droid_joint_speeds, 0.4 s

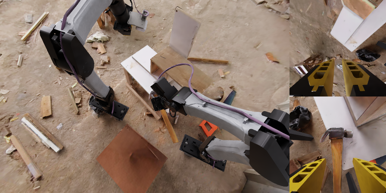R joints 70 82 46 -33 9 22, 128 9 57, 27 28 -92, 72 -69 0, 62. L joints 3 87 92 -76 1 79, 320 279 236, 33 0 -94, -92 -24 -32, 18. Camera -120 -33 692, 34 19 -92, 44 -90 -3

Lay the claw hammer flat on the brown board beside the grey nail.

[0.02, 0.06, -0.03, 0.08, 0.01, 0.01, 0.35, 0.00, 0.00, 0.00, 0.00, 0.00, 0.00, 0.81]
